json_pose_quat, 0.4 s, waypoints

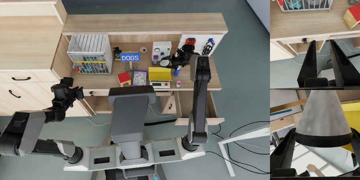R 519 -275 149, 39 73 -56, -29 -48 -83, 74. L 315 266 265, 82 -18 -55, -19 -98 4, 20. Camera -109 -16 997, 46 -3 -89, -10 -100 -2
{"right": {"position": [0.519, -0.275, 0.149], "rotation": [0.456, -0.854, 0.226, -0.105], "gripper": 0.074}, "left": {"position": [0.315, 0.266, 0.265], "rotation": [0.064, 0.876, -0.073, 0.472], "gripper": 0.020}}

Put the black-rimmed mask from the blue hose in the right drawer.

{"right": {"position": [0.505, -0.274, 0.152], "rotation": [0.456, -0.854, 0.226, -0.106], "gripper": 0.032}}
